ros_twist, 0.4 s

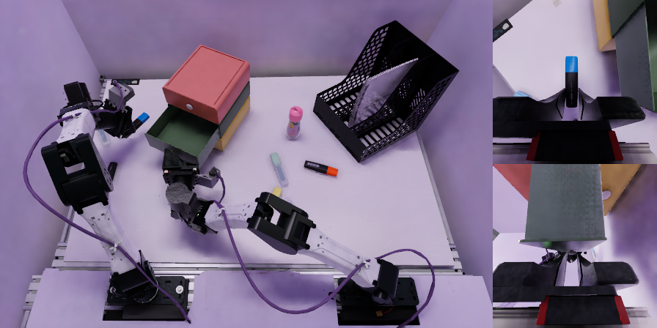R 364 265 117, 100 8 3, 3 5 -100, 21. L 487 414 86, 60 -43 -67, -58 -82 0, 26. Camera -171 25 972, 50 2 -86, 1 -100 -1

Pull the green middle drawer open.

right_twist: {linear: {x: 0.001, y: 0.000, z: 0.002}, angular: {x: 0.01, y: -0.01, z: 0.00}}
right_gripper: {position: 0.001}
left_twist: {linear: {x: 0.000, y: 0.000, z: 0.000}, angular: {x: 0.00, y: 0.00, z: 0.00}}
left_gripper: {position: 0.000}
